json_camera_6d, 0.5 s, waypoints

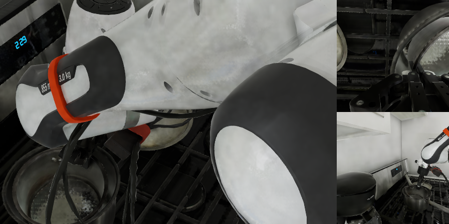R -145 84 894, -19 65 74, -45 61 -65, 4. Camera 801, 0 -73 -68
{"arm": {"position": [-0.145, 0.084, 0.894], "rotation": [0.872, 0.455, -0.180, -0.452, 0.610, -0.650], "gripper": 0.004}}

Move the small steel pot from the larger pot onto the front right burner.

{"arm": {"position": [-0.145, -0.002, 0.823], "rotation": [0.871, 0.456, -0.182, -0.454, 0.608, -0.651], "gripper": 0.000}}
